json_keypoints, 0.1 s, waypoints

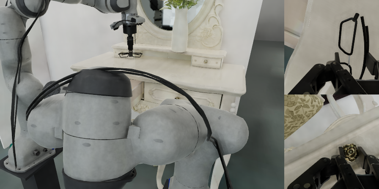R 187 196 667, 81 29 -52, -3 89 45, 29. L 512 120 841, 1 -1 -100, 89 46 0, 47. Camera -506 -416 1098, 83 38 -41, 41 -91 0
{"right": {"points": [90.7, 161.6, 729.3, 188.2, 174.6, 656.3, 186.6, 218.0, 678.1]}, "left": {"points": [511.7, 120.8, 961.2, 542.3, 135.0, 841.2, 482.4, 104.3, 841.2]}}

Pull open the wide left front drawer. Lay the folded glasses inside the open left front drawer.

{"right": {"points": [86.7, 160.1, 725.4, 182.8, 165.4, 646.6, 182.5, 223.0, 677.1]}, "left": {"points": [511.1, 117.7, 967.9, 522.7, 124.1, 847.9, 498.1, 111.0, 848.0]}}
